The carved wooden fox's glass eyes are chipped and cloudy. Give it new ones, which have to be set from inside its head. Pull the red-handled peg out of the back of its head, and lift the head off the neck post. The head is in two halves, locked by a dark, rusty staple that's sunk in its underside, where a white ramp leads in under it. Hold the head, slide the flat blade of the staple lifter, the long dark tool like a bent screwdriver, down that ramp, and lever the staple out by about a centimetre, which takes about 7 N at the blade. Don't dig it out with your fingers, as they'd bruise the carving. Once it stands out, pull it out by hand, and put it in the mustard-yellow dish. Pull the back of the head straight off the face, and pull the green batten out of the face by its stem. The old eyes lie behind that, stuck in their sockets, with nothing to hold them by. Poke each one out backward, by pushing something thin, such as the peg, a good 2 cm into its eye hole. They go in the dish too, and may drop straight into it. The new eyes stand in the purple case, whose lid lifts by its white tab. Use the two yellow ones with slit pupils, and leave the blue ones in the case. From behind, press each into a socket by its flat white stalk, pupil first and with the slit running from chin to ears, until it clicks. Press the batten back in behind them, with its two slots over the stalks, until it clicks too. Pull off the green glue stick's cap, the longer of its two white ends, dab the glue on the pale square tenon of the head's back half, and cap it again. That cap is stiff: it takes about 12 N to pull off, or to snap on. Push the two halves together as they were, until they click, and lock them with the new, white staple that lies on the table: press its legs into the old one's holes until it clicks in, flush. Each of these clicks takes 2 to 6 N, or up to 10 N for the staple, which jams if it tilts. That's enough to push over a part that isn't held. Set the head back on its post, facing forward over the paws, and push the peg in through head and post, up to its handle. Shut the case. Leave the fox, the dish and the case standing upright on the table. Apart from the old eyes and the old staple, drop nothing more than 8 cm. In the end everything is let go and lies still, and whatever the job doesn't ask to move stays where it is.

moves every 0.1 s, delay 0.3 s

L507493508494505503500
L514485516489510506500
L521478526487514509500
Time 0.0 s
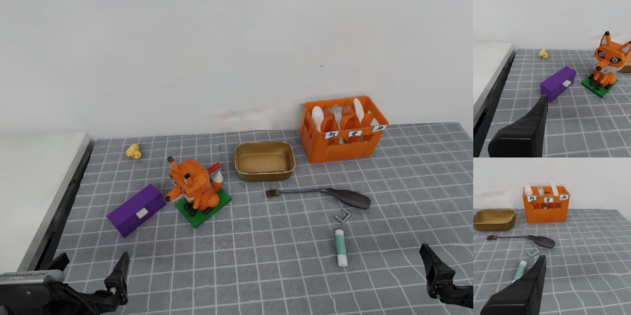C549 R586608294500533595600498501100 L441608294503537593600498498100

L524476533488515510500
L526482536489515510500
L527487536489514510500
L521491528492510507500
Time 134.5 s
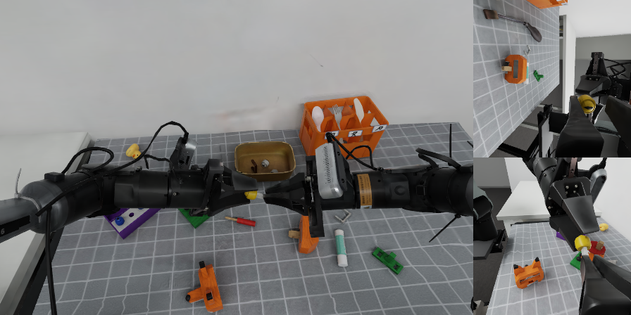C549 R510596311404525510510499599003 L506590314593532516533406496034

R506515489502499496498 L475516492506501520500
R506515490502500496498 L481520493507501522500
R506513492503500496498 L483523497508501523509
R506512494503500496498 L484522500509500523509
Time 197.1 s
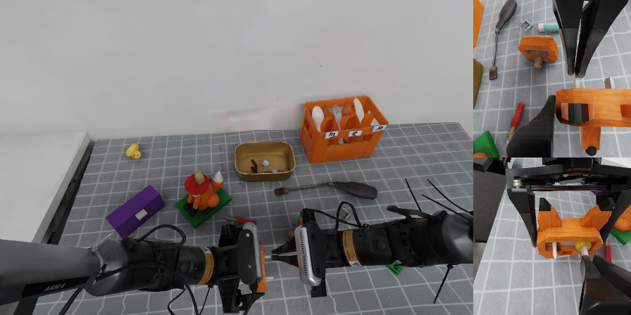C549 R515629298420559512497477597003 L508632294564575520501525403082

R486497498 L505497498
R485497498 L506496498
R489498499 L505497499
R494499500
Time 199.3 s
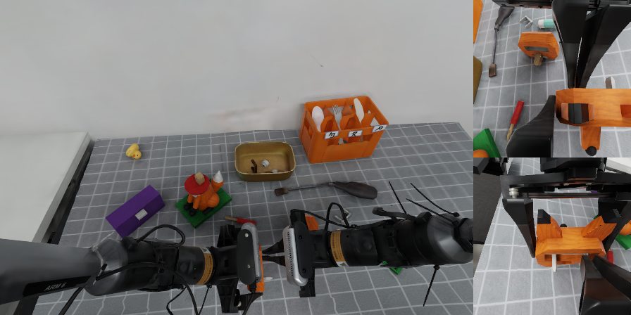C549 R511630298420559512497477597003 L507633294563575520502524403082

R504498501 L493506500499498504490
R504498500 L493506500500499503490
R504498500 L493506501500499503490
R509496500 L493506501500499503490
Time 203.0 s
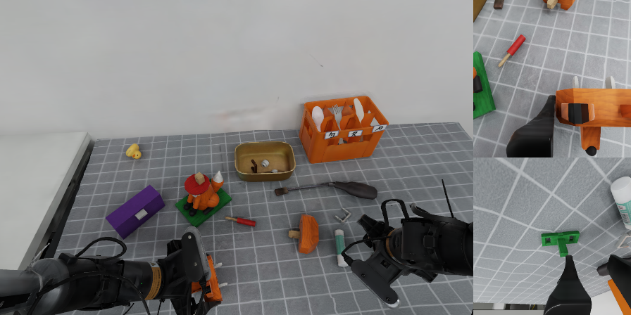C549 R576637305524592530436492576040 L485638291557580522528506404082

R516504498498501492500 L500511498
R516504497498501492500 L500511498498499499490
R516504497498501492500 L500510498
R516504497498501492500 L500510498498500499490
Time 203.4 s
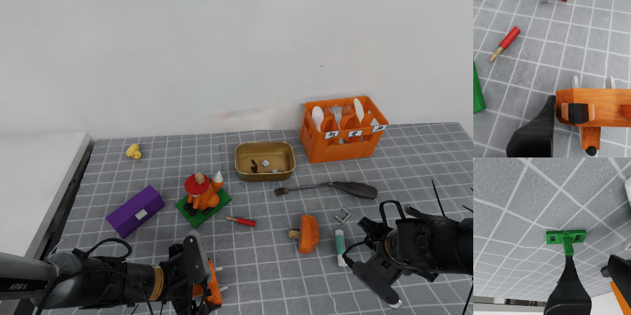C549 R578639305528591529434496575040 L485642290557580519528503404082

R515503497498501493500 L499507499
R515502497499502494500 L499504499
R514501496499502494500 L499502500
R513501496499502494500 L499502499
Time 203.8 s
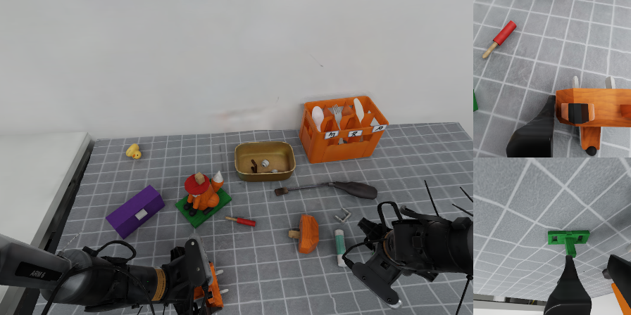C549 R579640305530591529434498575040 L485645289557580518527502404082

R513501496498501494500 L499502499
R513501496498501494500 L499502499
R512500496498501495500 L499502499
R509500497499501496500 L499501499
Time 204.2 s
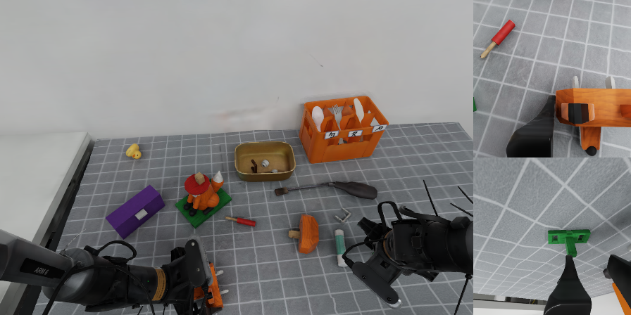C549 R579640305530591529434498575040 L485645290557580518527502404082

R505500498
L499501499
L499501499
hold
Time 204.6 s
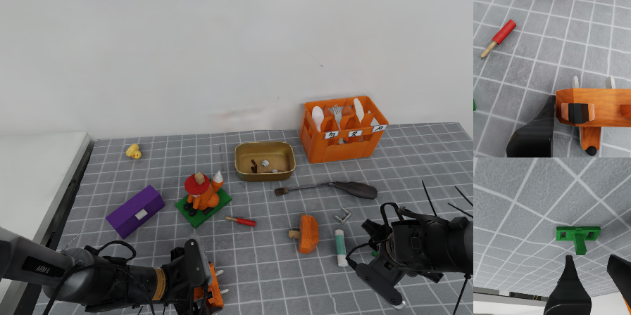C549 R582640304534590527435502576040 L485645290558580518528501404082

hold
R500505500500500500490
R500510500500500500490
R500512500500500501495
R498511501
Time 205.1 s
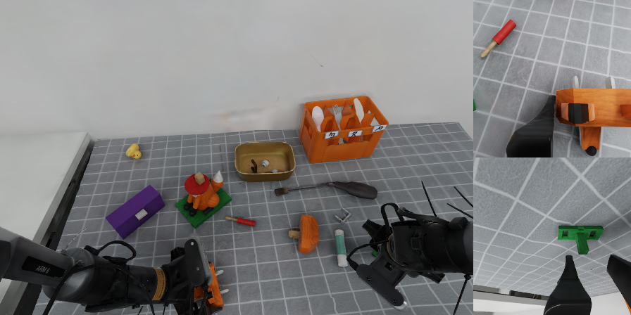C549 R583640304535590527435503576038 L485645290558580518528501404082

R498510501
R498510501
R498510501
R498508501
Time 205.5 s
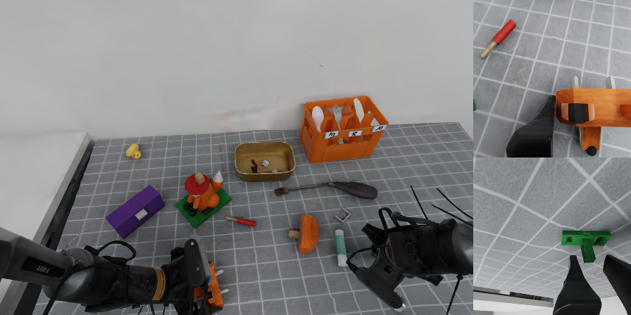C549 R584643304536589527435504576031 L485645290558580518528501404082

R498505501
R498503500
R498502500
R498502500
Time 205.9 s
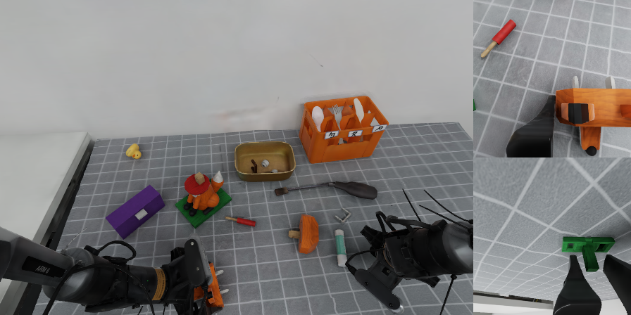C549 R584646304536589527435504576031 L485645290558580518528501404082

R497501500500500502469
R498501500500500501469
R499501500500500501485
R499501499500500501491
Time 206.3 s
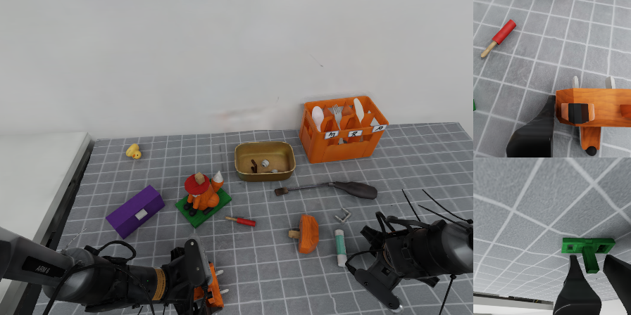C549 R584646304536589527435503576024 L485645290558580518528501404082

R499501499500500500491
R499500500500500500491
hold
hold
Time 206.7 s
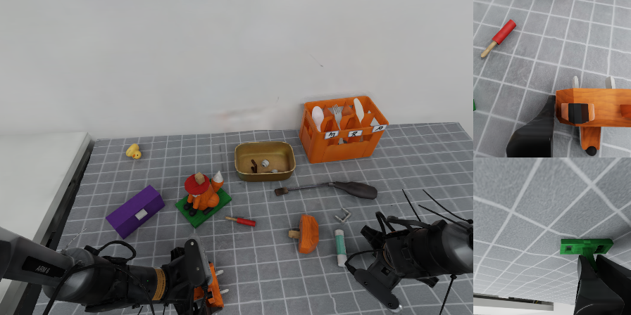C549 R583646304535590527435502576011 L485645290558580518528501404082

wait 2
R499490500
R500480500
R491471502501502507491
R482467506504504514491
R473472512506505519491
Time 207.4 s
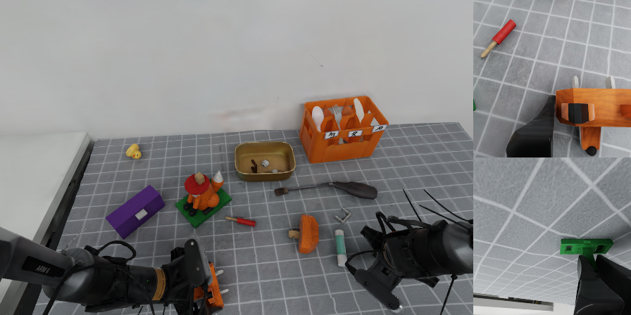C549 R583645304535590527435503576011 L485645290558580518528501404082

R470479516508506522491
R467482522510505523491
R466482526511505524491
R467479530512505524491
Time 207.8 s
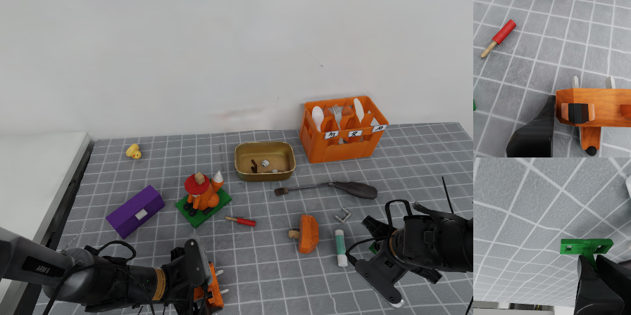C549 R578638305523593528439492578011 L485645290558580518528501404082

R467477533513506524491
R467475536514505523491
R468473538514505523491
R477477530511504517491
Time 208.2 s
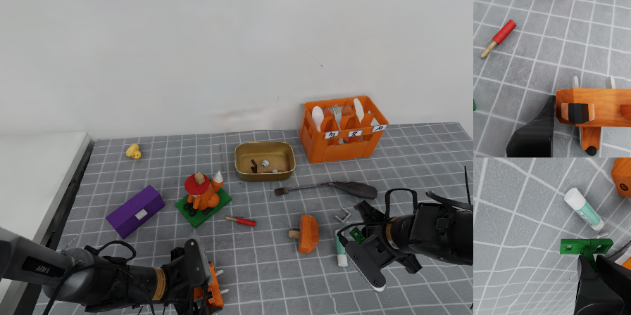C549 R568635311502593536448470580011 L485645290558580518528501404082

R476478528509502516491
R473480529509501517491
R474481528508501516491
R467482524506498516491
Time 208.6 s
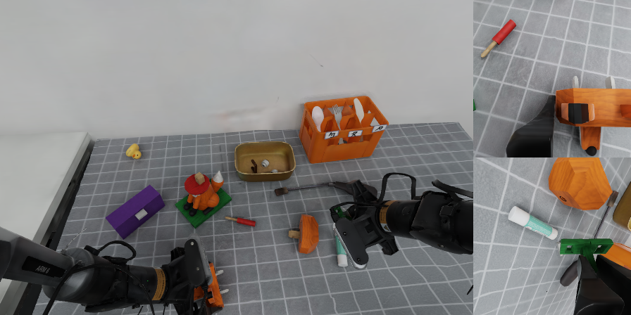C549 R558629321483586548460450576011 L485645290558580518528501404082

R462485519504495517491
R461486516502494517491
R456489506500491516491
R454492499498490514491
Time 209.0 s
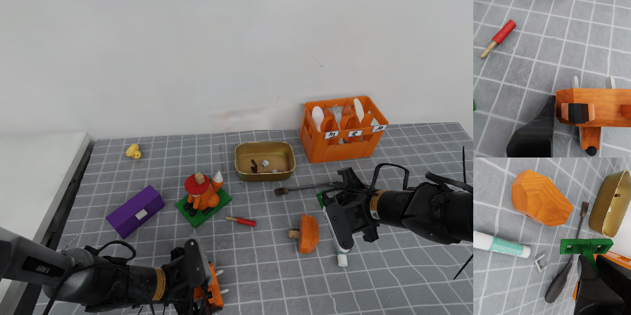C549 R550627327471580553468440573010 L485645290558580518528501404082

R453495495497490513491
R454496490495490512491
R456496485495490511491
R456497482494490511491
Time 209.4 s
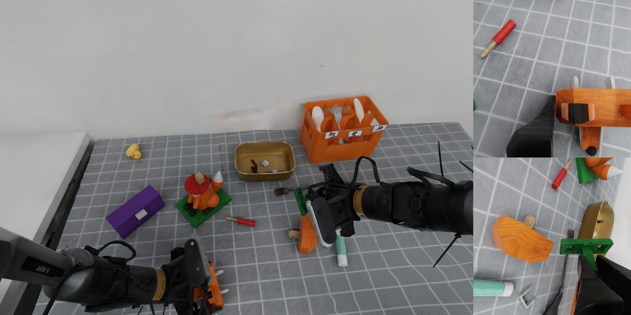C549 R537627328454575548470437571010 L485645290558580518528501404082

R469496489496493508491
R471496487495493508491
R468498482494492508491
R464499478492491509491
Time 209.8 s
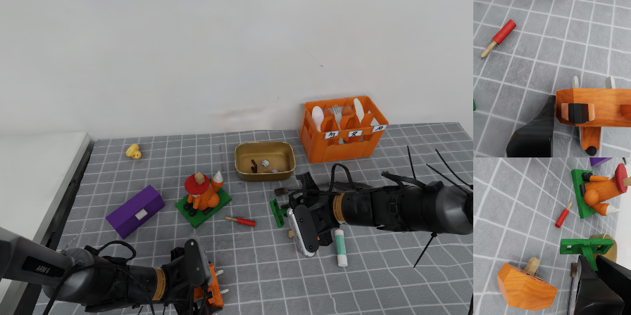C549 R523629323442573536469439573010 L485645290558580518528501404082

R463501473490490509491
R465501472489490509491
R470501474490491508491
R473503473487492508491
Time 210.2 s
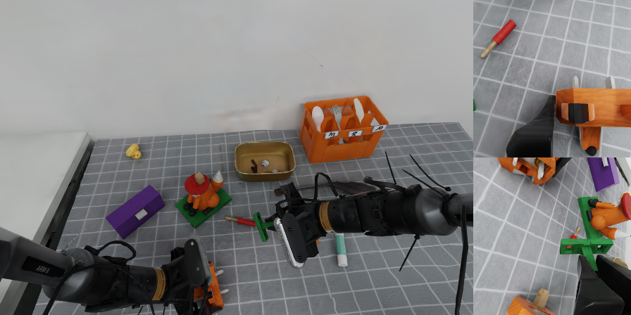C549 R514631315434571524467444576010 L485645290558580518528501404082

R474505471484492509491
R480502479488495507491
R485503481486495507491
R488505483484496507491
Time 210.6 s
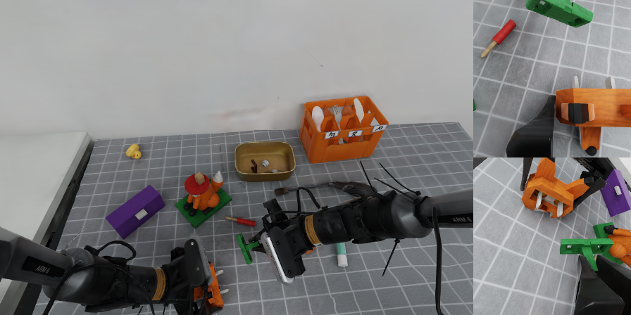C549 R505634305427568506463453580010 L485645290558580518528501404082

R490502489487498506491
R495503493486499506491
R498504496483501506491
R498501499487501505491
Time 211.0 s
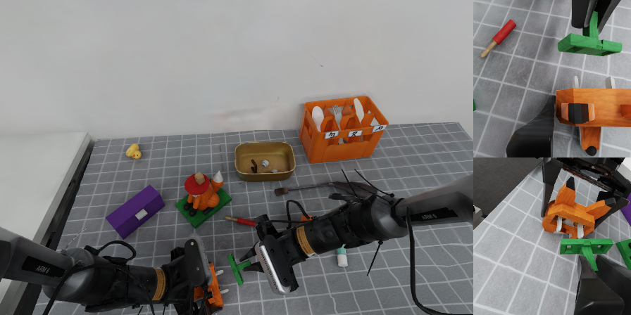C549 R501638296423564490460466585010 L485645290558580518528501404082

R500501501486502505491
R501501503486503506491
R501501504487503506491
R498500504490502505491
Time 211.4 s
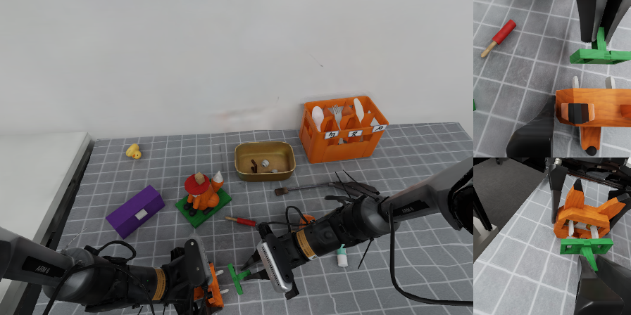C549 R501641293421558480462480590010 L485645290558580518528501404082

R494500504492502505491
R493500505493503505491
R492501505492503505491
R492500506493504505491
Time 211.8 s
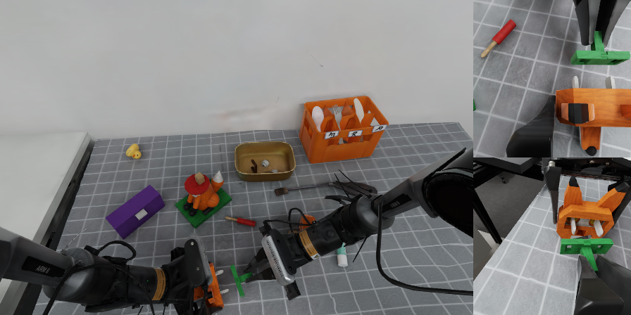C549 R502644292418550473466494594010 L485645290558580518528501404082

R494497508496503504491
R495494508499503503491
R496493509500502502491
R496493508
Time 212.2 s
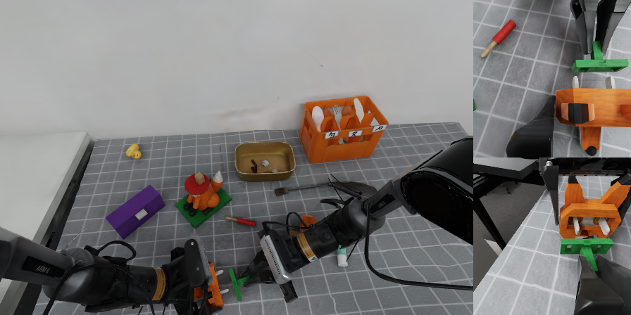C549 R500646291416546470467501594010 L485645290558580518528501404082

R496493508501502502491
R497495506
R498496504
R499496503
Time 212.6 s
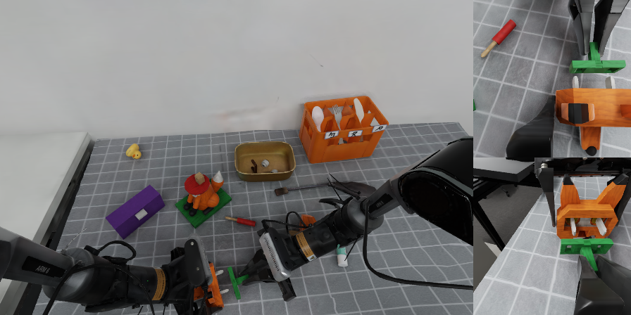C549 R500646292416545471468502595010 L485645290558580518528501404082

R499497502
R499498501
R500498501
hold
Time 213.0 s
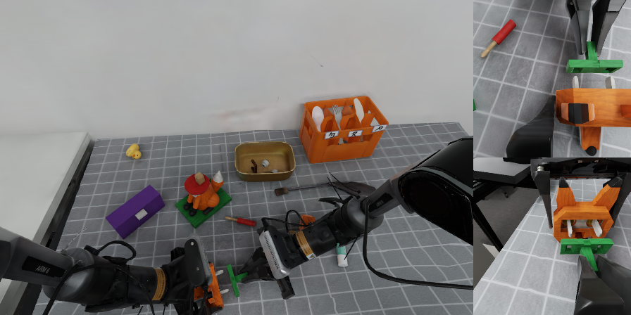C549 R500645293415545472469501595010 L485645290558580518528501404082

hold
hold
hold
R497499498
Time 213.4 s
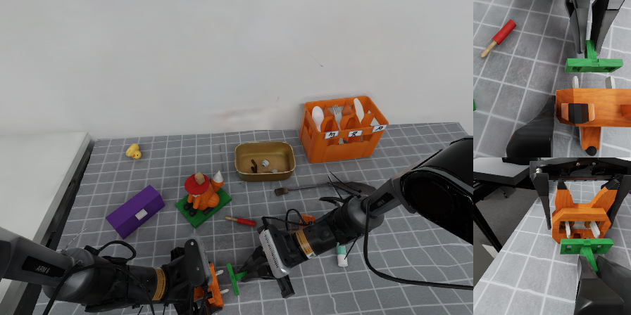C549 R499644293415544472469501595010 L485645290558580518528501404082

R493498497
R492498497
R492500496
R492501497
R492502497
R493502497
R493503497
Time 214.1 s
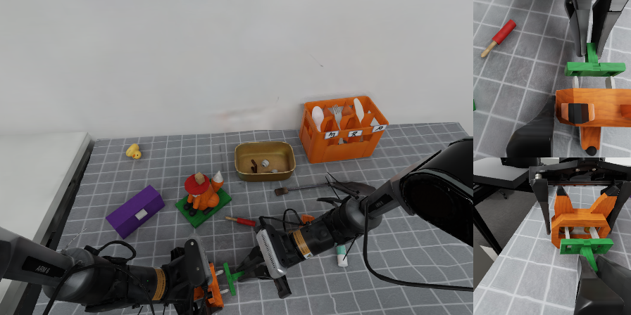C549 R497643293414544472469500595010 L485645290558580518528501404082

R494504497
R493504497
R495504498
R497504498
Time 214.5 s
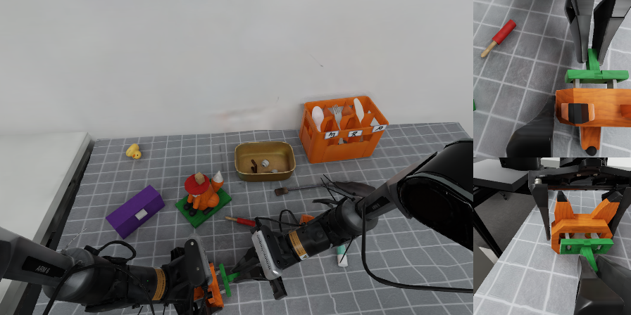C549 R495643292414543473469500595010 L485645290558580518528501404082

R498503498
R499504498
R499504498
R499504498
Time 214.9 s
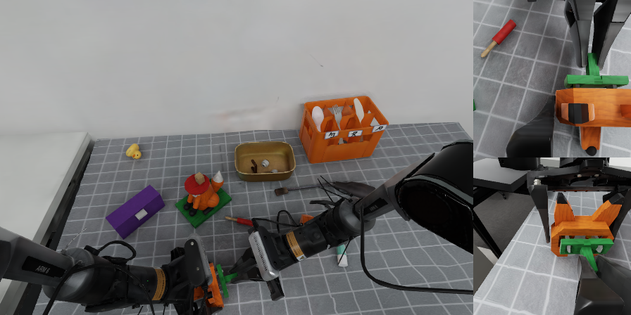C549 R494643292414544473469499595010 L485645290558580518528501404082

R499503498
R500503499
R500503499
R500503500
R501502500
hold
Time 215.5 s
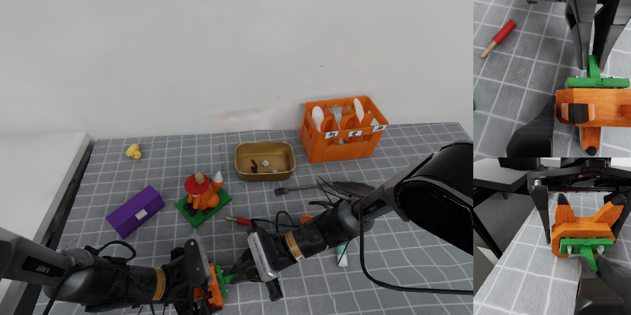C549 R494643292414544473469500595010 L485645290558580518528501404082

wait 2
R499500500
R498499499501500499491
R497499499
R496499499
R494498499
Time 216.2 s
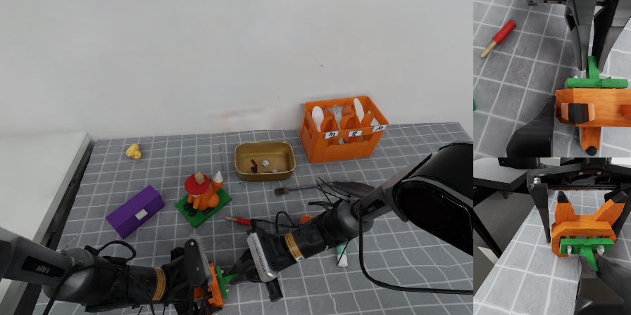C549 R494644292415545473470500595010 L485645290558580518528501404082

R492497499
R490497498
R488497497
R489497497
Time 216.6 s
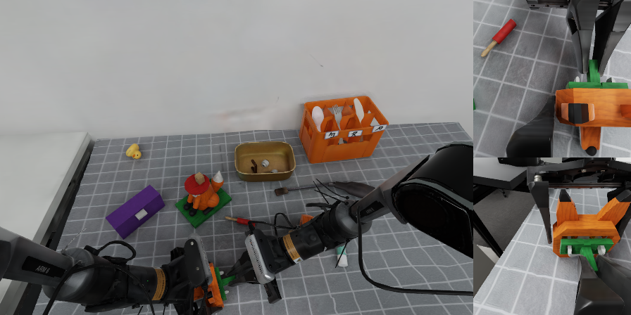C549 R493644291415546473470501595010 L485645290558580518528501404082

R490497497
R490497497
R490497497
R490497497
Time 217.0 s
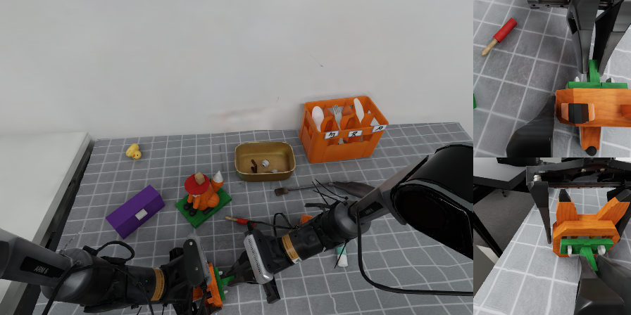C549 R493645291415546473470501595010 L485645290557580518529501404082

R490497497
R490497497
R491497497
R491497497
R490497497
R490497497
R490497497
R490497497
R491497497
R495497499
R499496500
R502496501
R505496502
R505496502
R507496502
R508496501
R508496500
R504497498
R499497496
R498497495500499500491
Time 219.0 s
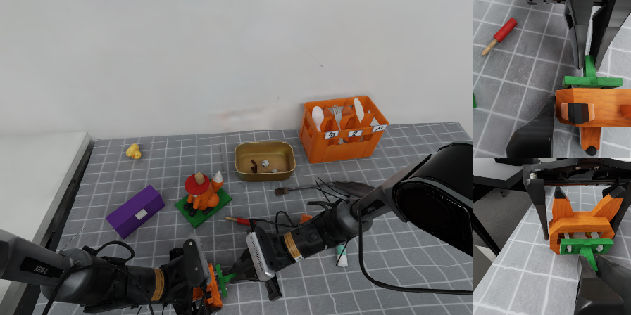C549 R494645293415546474471501596010 L485645290557580518529501404082

R499497495
R500497497
R500497498
R501497498
R501497498
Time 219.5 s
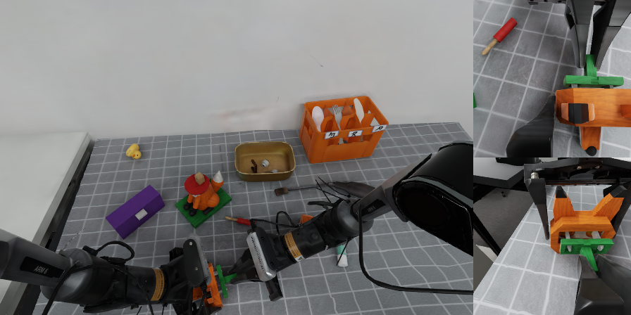C549 R494645292415546473470501596010 L485645290557580518529501404082

R501498498
hold
hold
hold
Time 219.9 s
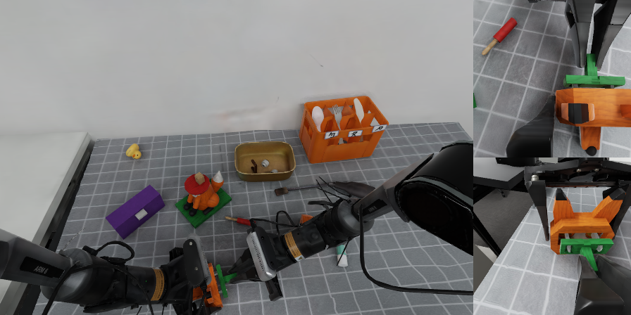C549 R494644292415546474470500596010 L485645290557580518529501404082

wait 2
R499500500
R498500499
R497500499
R497500500500499501491
R497500500
R496500501
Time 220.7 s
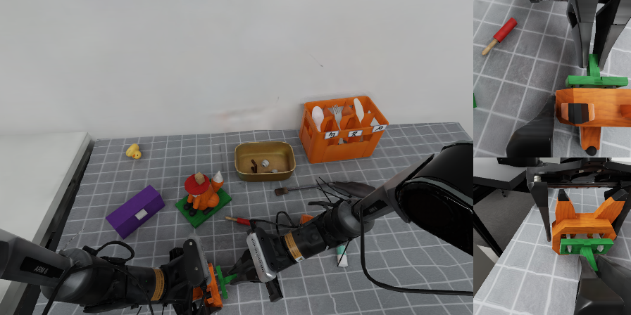C549 R494644292415546473470501595010 L485645290557580518529501404082

R495500501
R494500501
R492500500
R490500499
R489500499
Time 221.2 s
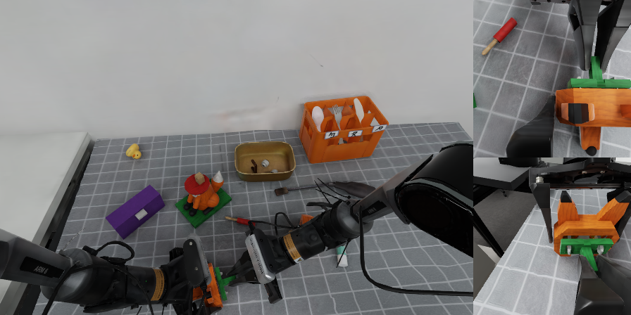C549 R493644291416546472469500595010 L485645290557580518529501404082

R487500498
R488500498
R488500498
R488499498
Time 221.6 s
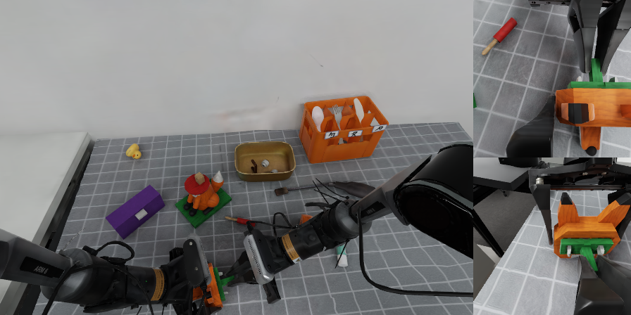C549 R493644291416546472469500595010 L485645290557580518529501404082

R488499498
R488499498
R488499498
R488499498
R488499498
R488499498
R488499498
R488499498
R488499498
R488499498
R488499498
R492499499
R496498501499499502491
R500498502
R502498503
R502498503
R504499504
R506499504
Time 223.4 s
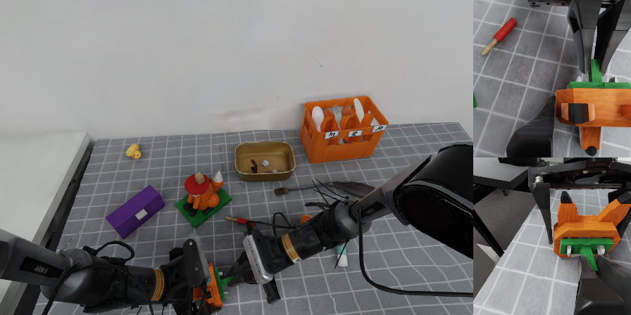C549 R493644291416547472469500595010 L485645290557580518529501404082

R506499504
R501500501
R497501499
R496501498
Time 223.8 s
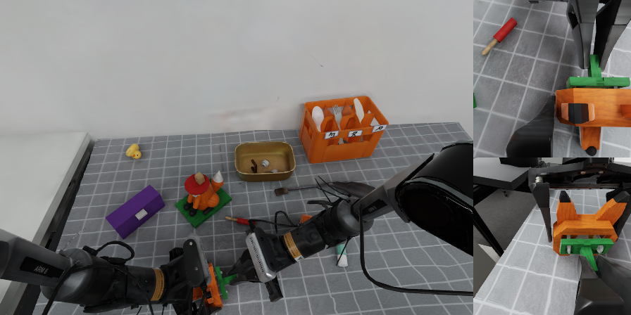C549 R494644292416546472469500595010 L485645290557580518529501404082

R497501499
R497501499
R498501500
R498501501
R498501501
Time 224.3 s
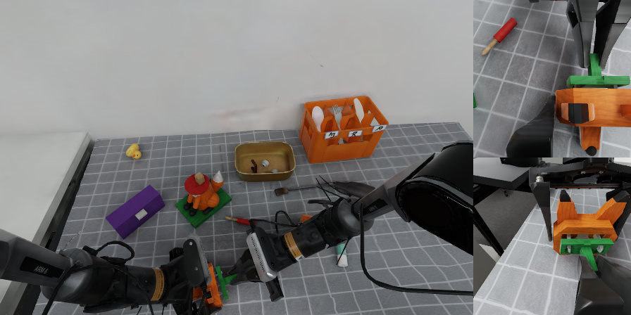C549 R494644292416546472468500595010 L485645290557580518529501404082

R498501501
R498500501
R499499502
R499499502
hold
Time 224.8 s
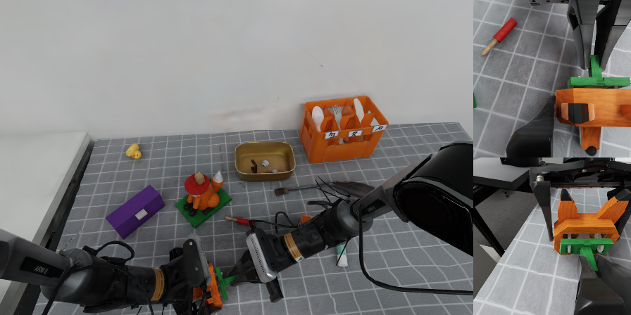C549 R494644291416546471468501595010 L485645290557580518529501404082

hold
hold
hold
R499500500
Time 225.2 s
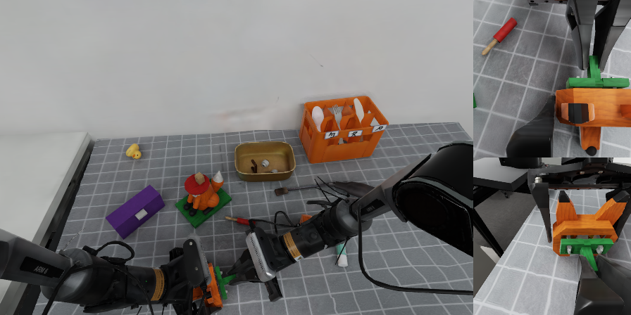C549 R493644292415545471468501595010 L485645290557580518529501404082

R498500500
R498500500
R497500499500501499491
R497500499
R497500499
R495501499
R493501499
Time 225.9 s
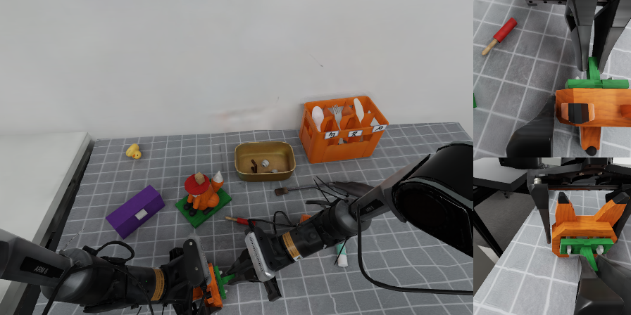C549 R493644292415545471468500595010 L485645290557580518529501404082

R492501499
R491500498
R493500498
R495500499
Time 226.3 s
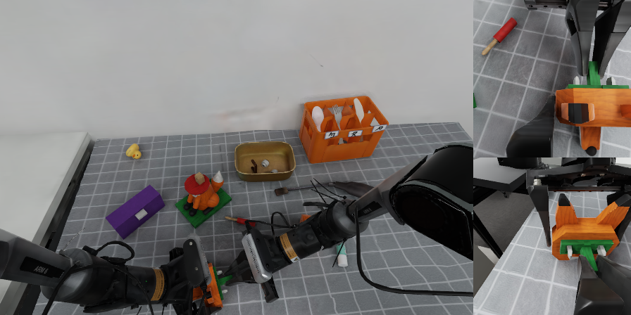C549 R491644291415545472469500595010 L485645290557580518529501404082

R497500499
R497500499
R497500499
R497500499
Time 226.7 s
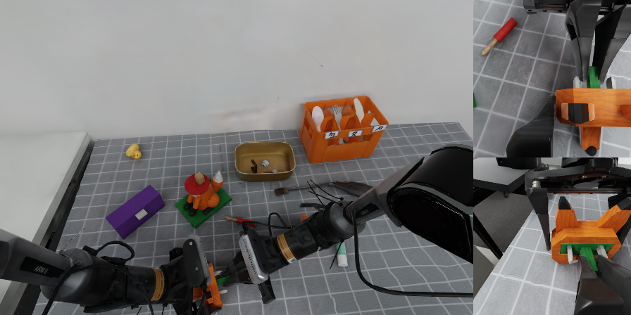C549 R490644291415545472469500595010 L485645290557580518529501404082

R497500499
R497500499
R497500499
R497500499
R497500499
R497499499
R497500499
R497500499
R500500500
R502500501
R502500501500500500514
R501500501500500500511
R501500501500500500507
R503500501
